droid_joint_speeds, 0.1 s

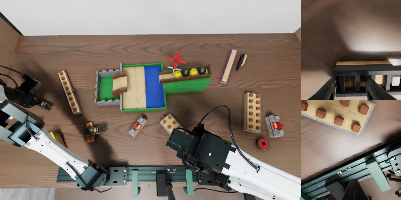R joints 63 67 53 -76 0 90, 81 -98 145, 0 0 -100, -48 -88 0, 0. L joints 49 149 131 -70 9 75, 343 622 31, 15 -7 -99, -42 -91 1, 33. Camera 60 37 806, 34 2 -94, 0 -100 -2

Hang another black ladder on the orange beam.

[0.00, 0.00, 0.00, 0.00, 0.00, 0.00, 1.00, 0.00, 0.03, 0.06, -0.03, 0.00, 0.00, 0.64]
